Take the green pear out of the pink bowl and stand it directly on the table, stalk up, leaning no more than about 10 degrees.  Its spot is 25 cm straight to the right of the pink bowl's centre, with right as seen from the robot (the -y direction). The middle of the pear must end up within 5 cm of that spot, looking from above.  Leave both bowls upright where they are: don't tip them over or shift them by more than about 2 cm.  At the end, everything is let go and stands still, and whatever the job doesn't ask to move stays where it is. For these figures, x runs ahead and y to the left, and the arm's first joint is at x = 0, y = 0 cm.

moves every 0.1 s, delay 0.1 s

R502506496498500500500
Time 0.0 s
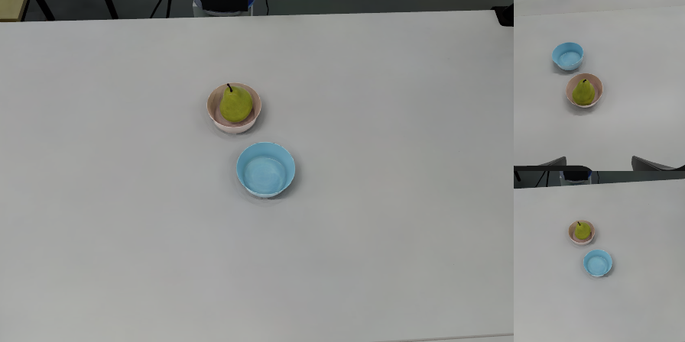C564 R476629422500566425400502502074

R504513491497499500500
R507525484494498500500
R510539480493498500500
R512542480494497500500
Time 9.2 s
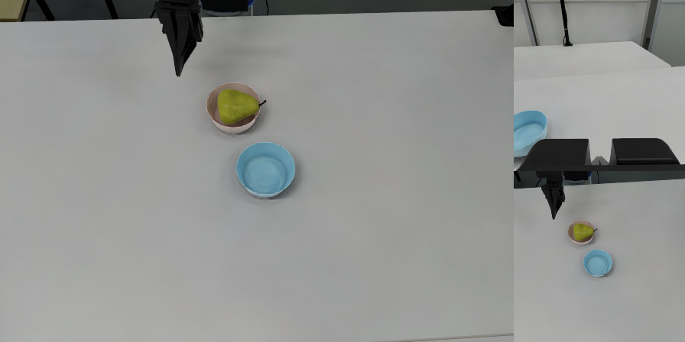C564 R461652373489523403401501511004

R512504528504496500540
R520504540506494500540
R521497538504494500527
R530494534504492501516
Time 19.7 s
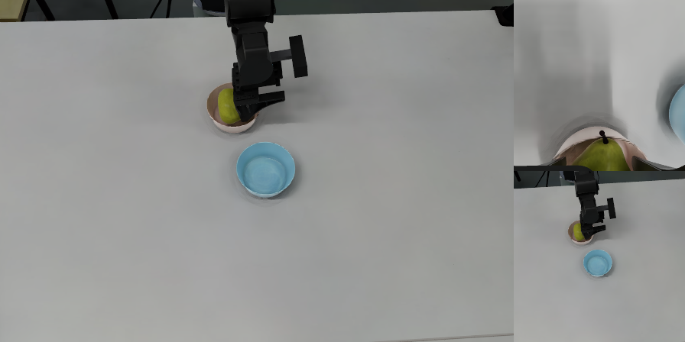C564 R493680372517597485504485401074

hold
hold
R500499500500499499460
R500499500500499499460
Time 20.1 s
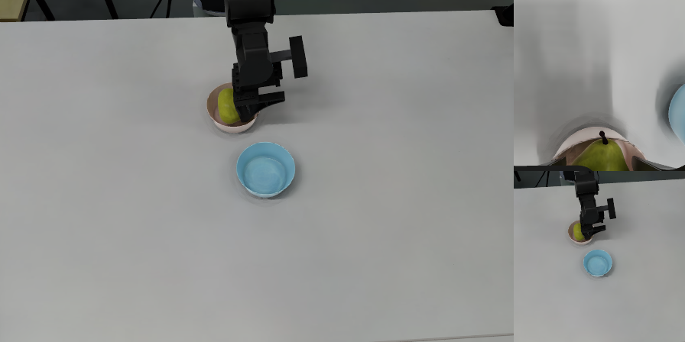C564 R493680372517597485504484401068

R500499500500499499460
R500499500500499499460
R500499500500499499460
R500499500500499499460
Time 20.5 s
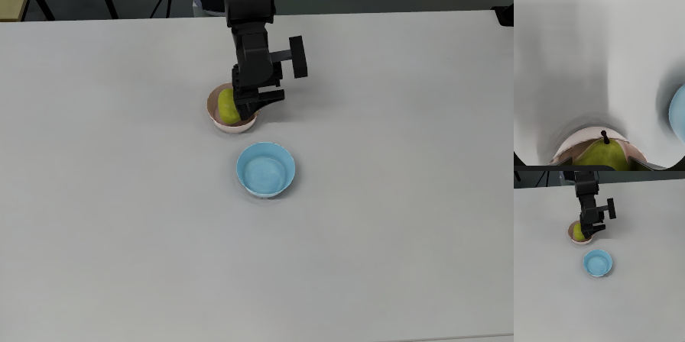C564 R493680372517597485504484401060

hold
hold
hold
hold
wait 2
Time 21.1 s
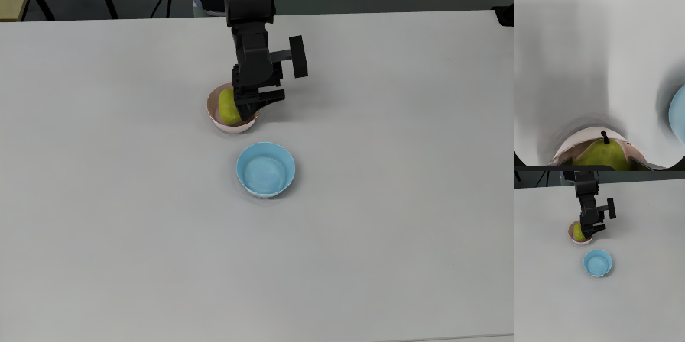C564 R493680372517597485504484401060

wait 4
R501495500499500500490
R501490500498500500490
R501481500496501500490
R500472500494501499490
R499462499492501499490
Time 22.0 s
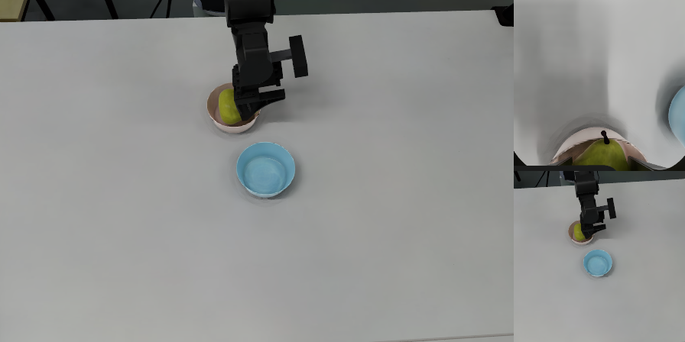C564 R493680372518597485505484401060

R499450498489501499490
R499440494486501499490
R499434492484501499490
R494436490482506495490
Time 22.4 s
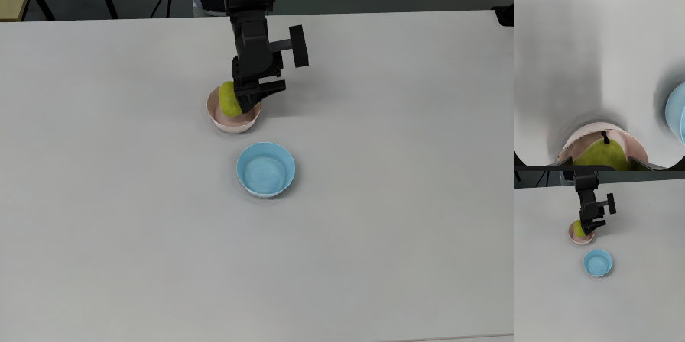C564 R493676374519597485505483401060

R489442492481511491490
R482451493480516488490
R474455489479519486490
R468458484477521485490
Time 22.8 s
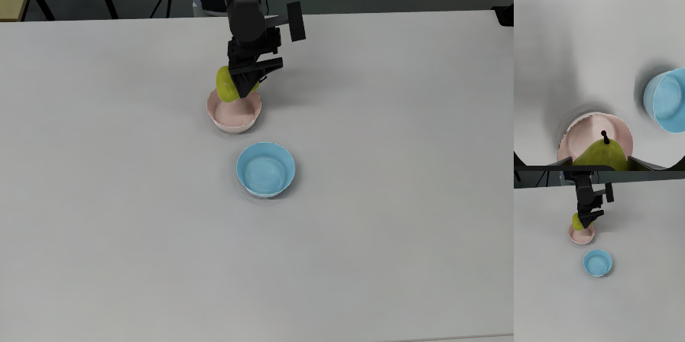C564 R491664376525593473497473404060

R468460481475521485490
R470462481475521485490
R472462482475520484490
R473461481474519484490
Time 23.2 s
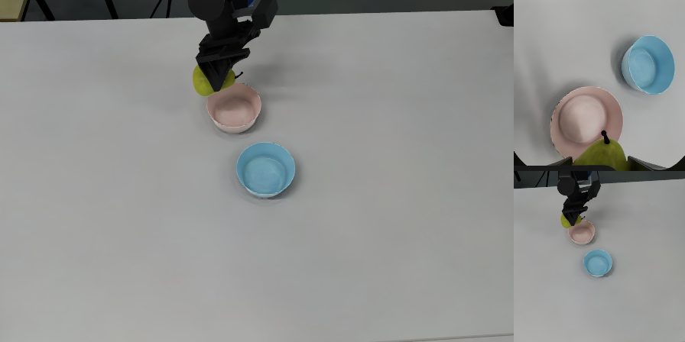C564 R480662376529585456474463411060

R471461482474519484490
R469461482475520485490
R469462482475520485490
R469462483475520485490
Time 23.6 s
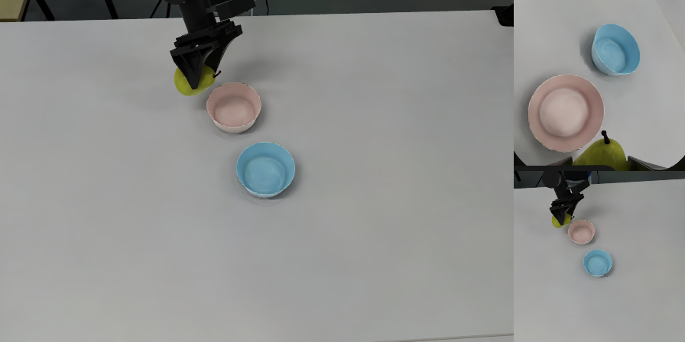C564 R471662376530573439452456424060

R469463485475520485490
R468463486475519485490
R467462486475519485490
R466462487474519485490
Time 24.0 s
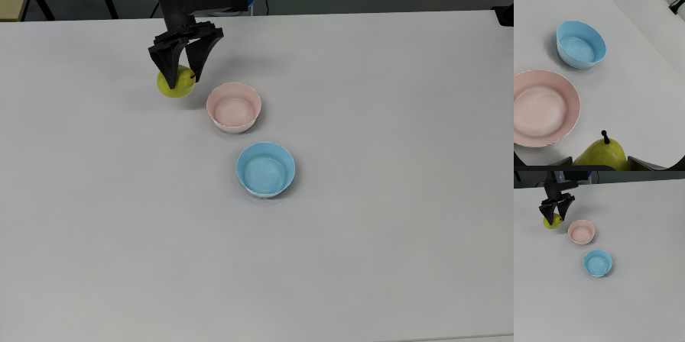C564 R462663375527561426435454439060

R466461487474520485490
R467462488474520485490
R467461488474520485490
R466464489474520486490
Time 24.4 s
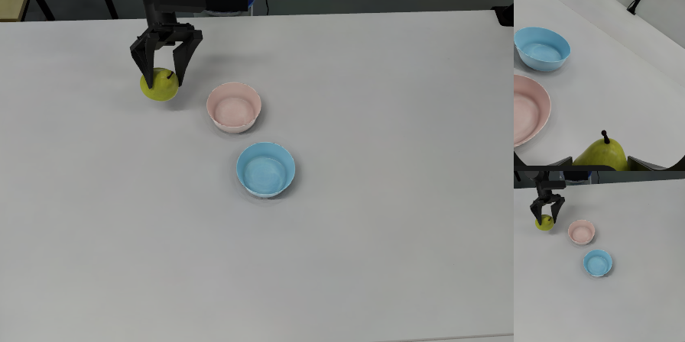C564 R452664375519546414419458459060

R463469490476520485490
R462477492477521485490
R461486493479522485490
R462497495481522484490
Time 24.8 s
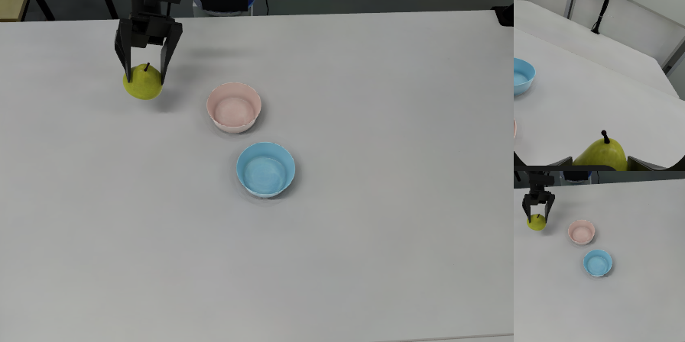C564 R443659373508524403408465483060

R462502497482522483490
R463501497481522483490
R464499498479523483490
R473492499483518488490
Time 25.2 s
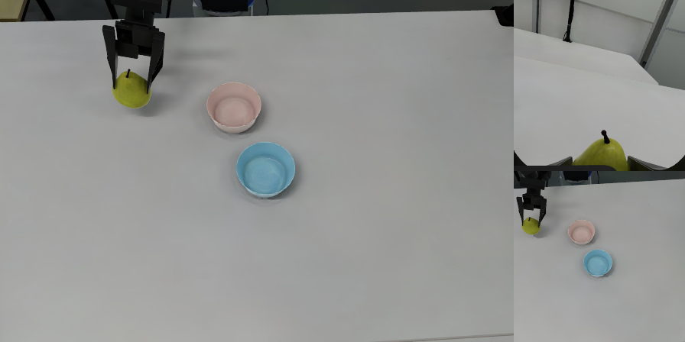C564 R434665373494513401403478503060

R477493500483518488490
R479492500483518488490
R480494500484516490490
R483500502486516488490
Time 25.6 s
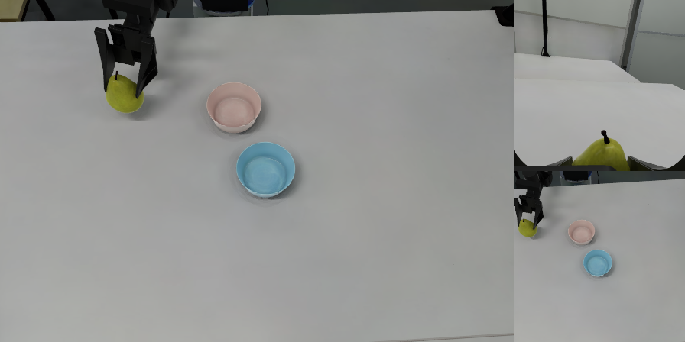C564 R429667372482503402402489518060

R485499503486516488490
R486497503486516489490
R490495502488513491490
R494496501490510494490
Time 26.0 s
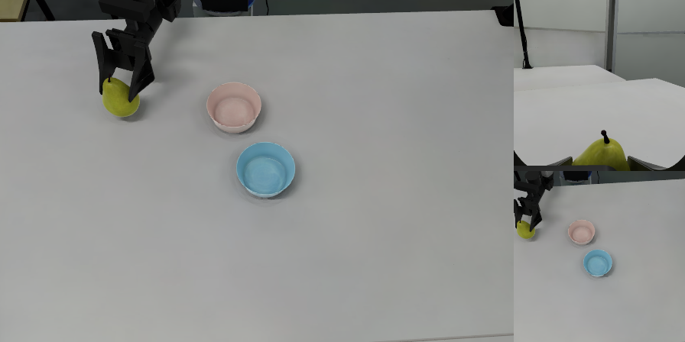C564 R426671373470497405405499530060

R495497501492507496490
R495497501493506497490
R496498501495505497490
R496497501495504497490
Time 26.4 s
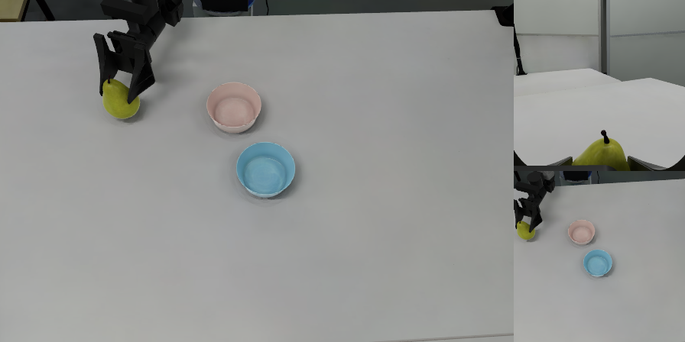C564 R425672373467495406406502533060

R497495500495504498490
R497496500495504498490
R497496500496504498490
R496495500496504498490
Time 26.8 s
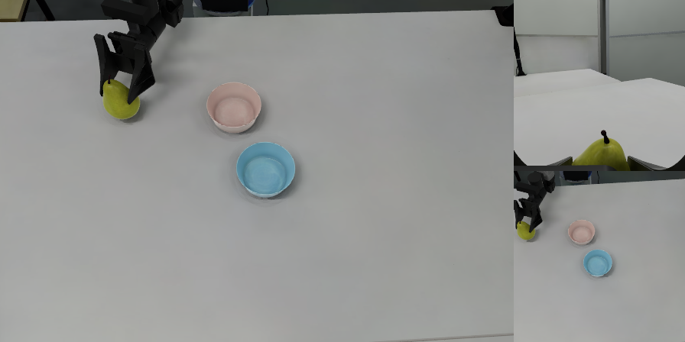C564 R425672373466494406406503533060

R496494500496504498490
R497495500496504498490
R497495500496503498490
R498496500497502498490
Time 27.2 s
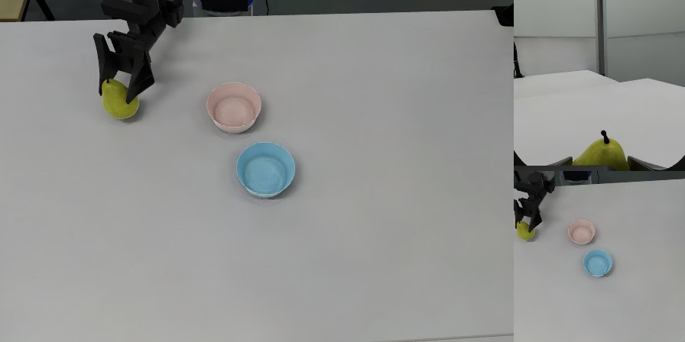C564 R425672373465493407406504535060

R499497499
R500498499
hold
hold
